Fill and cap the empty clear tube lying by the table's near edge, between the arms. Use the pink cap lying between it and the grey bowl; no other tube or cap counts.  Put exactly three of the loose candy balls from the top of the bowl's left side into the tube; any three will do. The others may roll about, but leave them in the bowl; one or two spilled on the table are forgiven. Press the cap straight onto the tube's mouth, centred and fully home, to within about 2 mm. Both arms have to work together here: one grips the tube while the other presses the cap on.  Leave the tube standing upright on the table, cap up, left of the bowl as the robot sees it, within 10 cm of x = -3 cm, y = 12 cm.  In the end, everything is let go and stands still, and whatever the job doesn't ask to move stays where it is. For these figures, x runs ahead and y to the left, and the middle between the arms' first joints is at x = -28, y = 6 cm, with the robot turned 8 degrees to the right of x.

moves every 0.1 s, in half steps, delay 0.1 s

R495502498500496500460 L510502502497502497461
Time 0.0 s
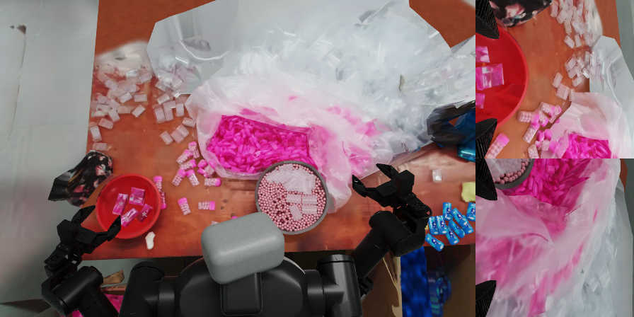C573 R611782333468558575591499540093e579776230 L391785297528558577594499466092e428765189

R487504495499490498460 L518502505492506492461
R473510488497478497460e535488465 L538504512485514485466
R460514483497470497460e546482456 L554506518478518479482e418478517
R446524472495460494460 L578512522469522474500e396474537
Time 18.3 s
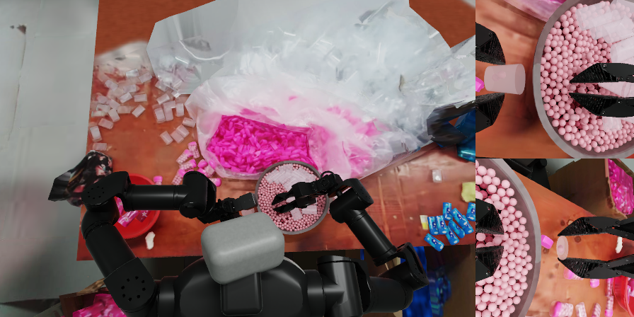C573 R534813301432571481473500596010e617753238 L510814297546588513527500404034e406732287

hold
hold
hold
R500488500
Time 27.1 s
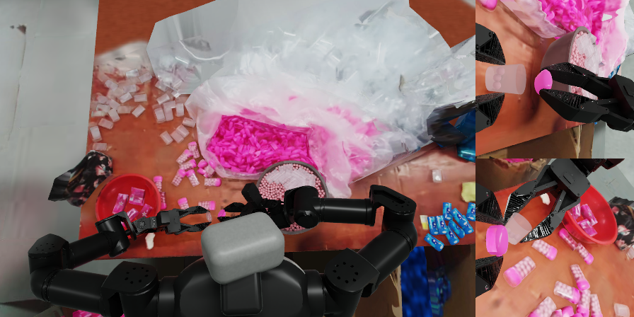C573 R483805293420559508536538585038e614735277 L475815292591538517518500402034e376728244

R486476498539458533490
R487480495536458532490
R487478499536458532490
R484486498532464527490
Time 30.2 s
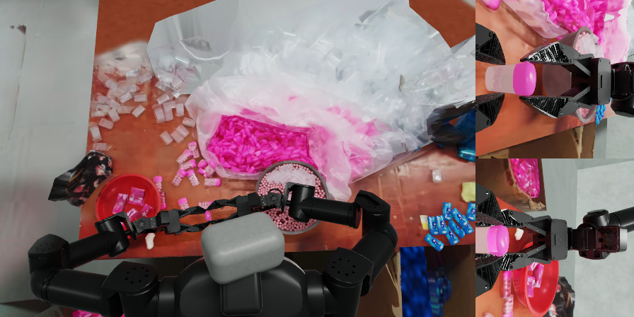C573 R471805291405525482482500598038e604748277 L475816292590539517519500402034e376728244

R504502500 L504496500
R504494500 L504496500
R503496501 L503496501
Re501504493
hold
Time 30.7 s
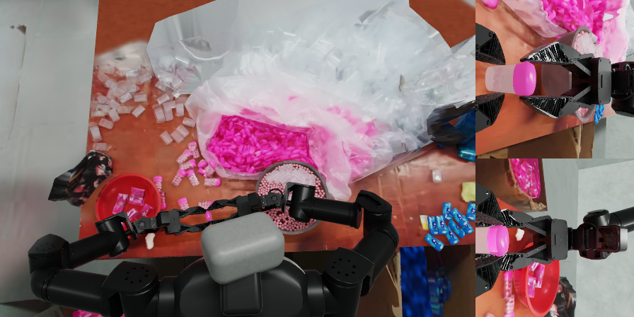C573 R472805291405526482482501598038e604748277 L475816292591539517518500402034e376728244

hold
hold
hold
R503500501498500501518
R503500501498500501518
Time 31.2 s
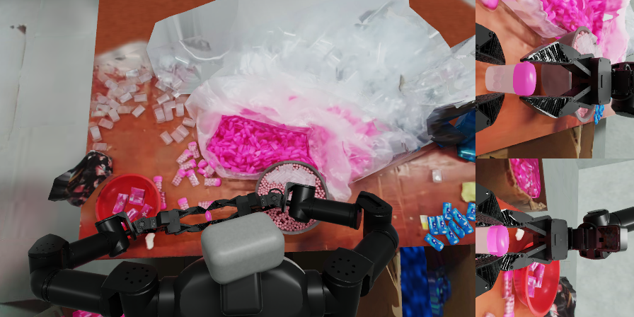C573 R472805291405526482482501598044e604748276 L475815292591538517518500402034e376728244

R501502502500500500516
R500500500500500500507 L496504502
L496504502
L498504501
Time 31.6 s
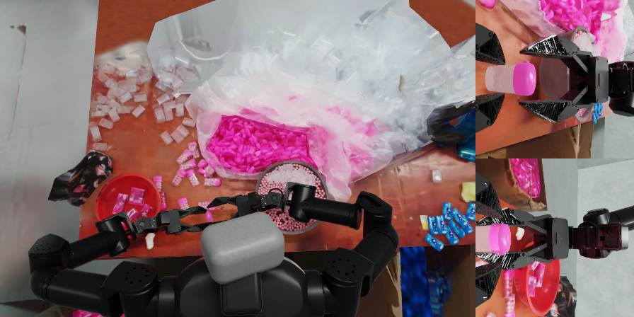C573 R472805292405526483482501598055e604748276 L476815292591538517518500402034e376728244

L498502501
hold
R512492501
R523484503
R550470509 L500510500500494500490
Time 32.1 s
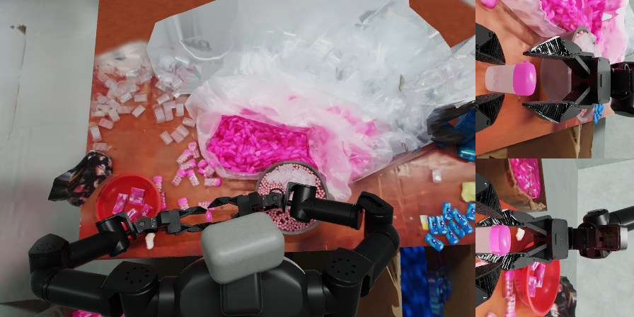C573 R474804292405526483482502598055e607746275 L475816292591538517518500402034e376728244

R567458514 L502518499500490500490
R570458519 L507540490500480500490
R564460515 L508558488500470500490
R551468510e534476472 L512566477497468499490
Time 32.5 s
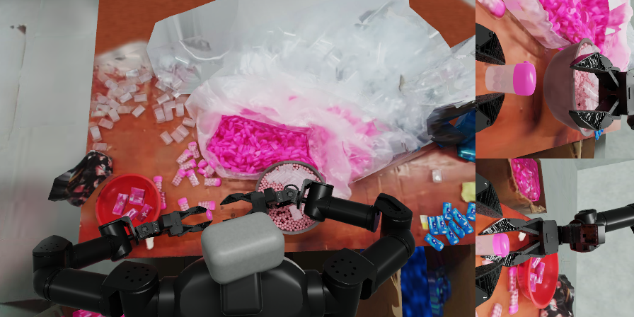C573 R488797294405526482482502598055e615740271 L476822293587538532533502406034e377732244

R540474511e526482475 L513566479497468499490
R524482505 L509554481497478499490
R516490502 L508544483496486500490
R508494499 L503532492498492501490
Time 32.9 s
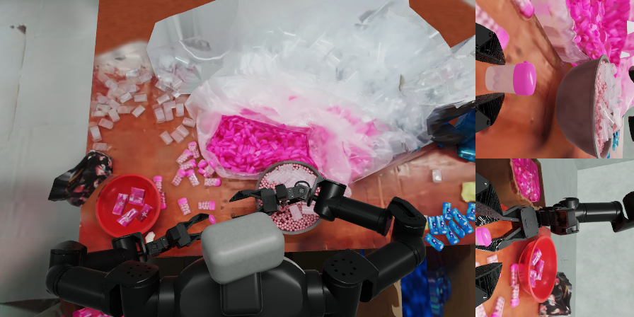C573 R494793295405526483482501598055e619736268 L477834291580539547550501413034e381741243

R503496501 L504522494e511520491
L501518497e509516490
L500514500
L499508498
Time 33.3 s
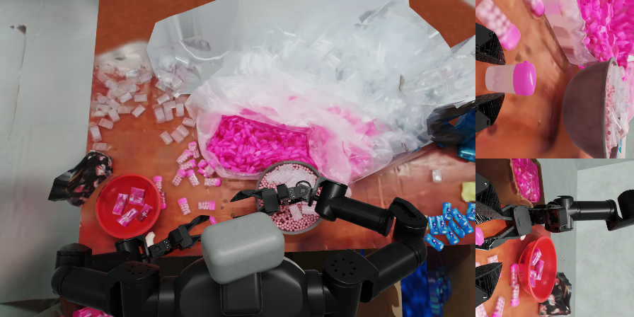C573 R494793296405526483483501598055e620736267 L478837290579539547551501414034e383744242

hold
L501500497500498500523
L501500497499500498523
L503500497499500498520
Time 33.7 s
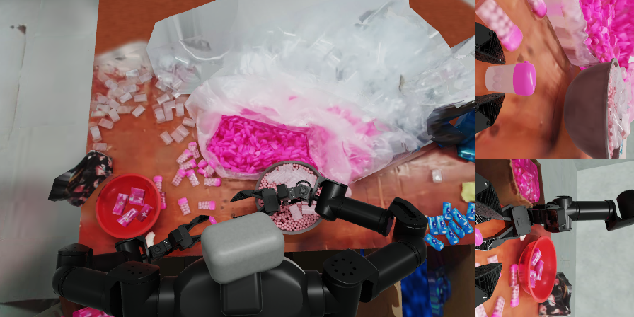C573 R494793296405526483482501598055e620736267 L478837290579539547551501414047e383744242

L500502500500500500509
hold
hold
hold
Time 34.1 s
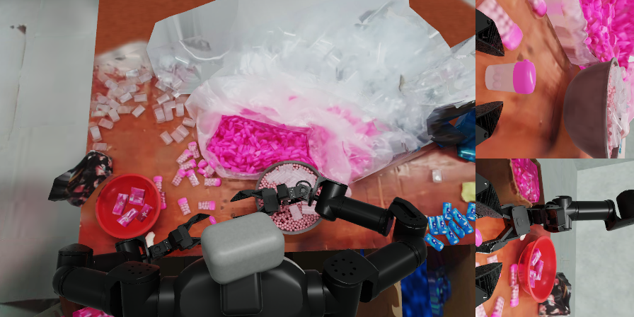C573 R494793296405526483482501598055e620736268 L478837290579538547551500414056e383744242

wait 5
L490494493
L482490488
L467480480
L457472471
L450458467
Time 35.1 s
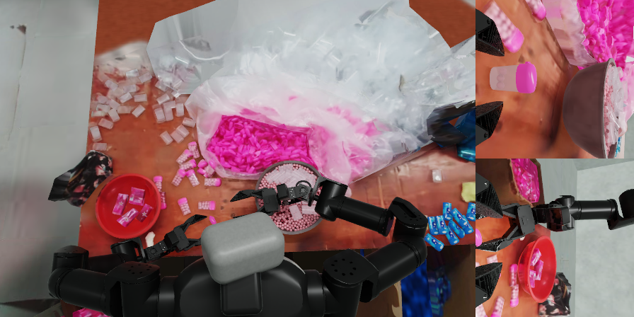C573 R494793296405526483482501598055e620736268 L472833287579538547551501414056e380739240

L451446469
L457446473
L462452478
L470460483
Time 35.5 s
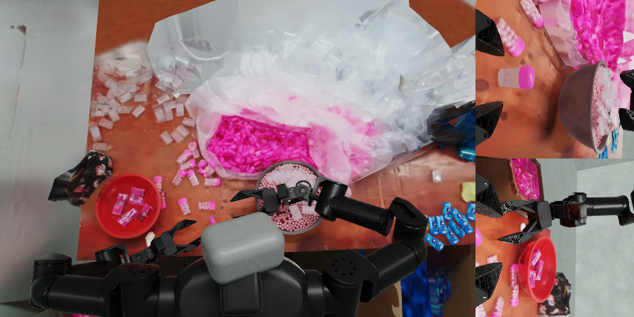C573 R494793296405526483482501598055e620736268 L464824282579539547551501414056e375729235

L476468486
L485478491
L489486494
L495492498
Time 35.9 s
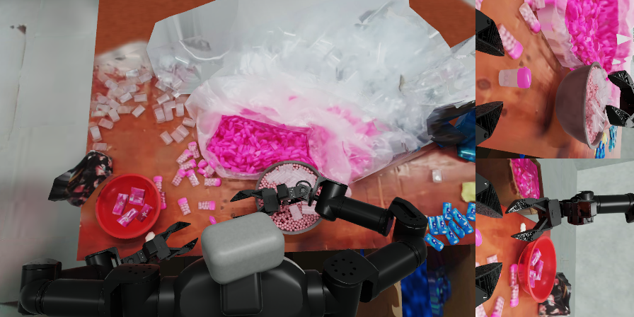C573 R494793296405526483482501598055e620736268 L460819280579539547551501414056e373724233

L497496499
hold
hold
hold
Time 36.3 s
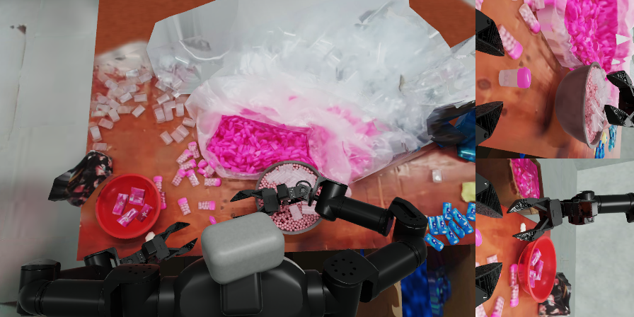C573 R494793296405526483482501598055e620736268 L460819280579539547551501414056e373723233

hold
hold
hold
hold
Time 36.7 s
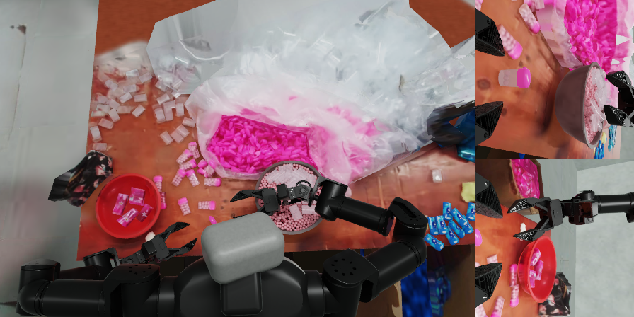C573 R494793296405526483482501598055e620736268 L460819280579539547551501414056e373723232

hold
hold
hold
hold
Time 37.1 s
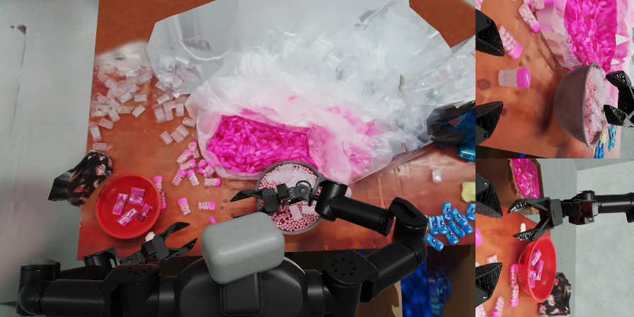C573 R494793296405526483482501598055e620736268 L460819280579539547551501414056e373723232

hold
hold
hold
hold
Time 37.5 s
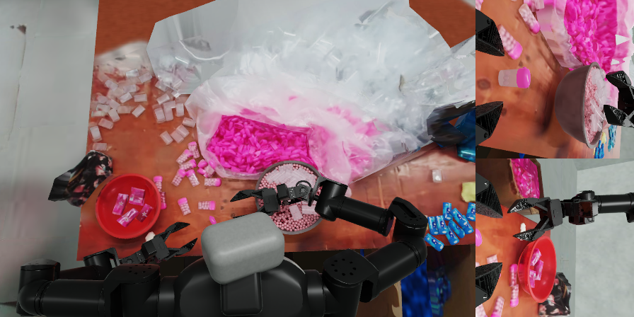C573 R494793296405526483482501598055e620736268 L460819280579539547551501414056e373723232

done
